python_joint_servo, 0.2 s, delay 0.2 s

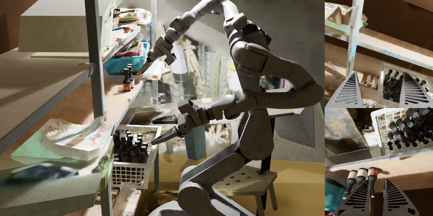R joints 90 -68 -158 -147 -31 -1 68, 499 -254 125, 63 -14 -76, 21 98 0, 36. L joints 142 -17 -10 -167 -17 32 -11, 349 252 2, 92 -2 -39, 11 -94 31, 119. Camera 113 1715 652, 13 -93 -34, -99 -14 0
right.servo_j([1.566, -1.189, -2.763, -2.567, -0.545, -0.013, 1.181])
right.gripper.move(0.036)
left.servo_j([2.473, -0.289, -0.167, -2.916, -0.305, 0.559, -0.189])
left.gripper.move(0.119)

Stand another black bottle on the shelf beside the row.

right.servo_j([1.178, -0.787, -2.579, -2.767, -0.569, -0.627, 1.225])
right.gripper.move(0.038)
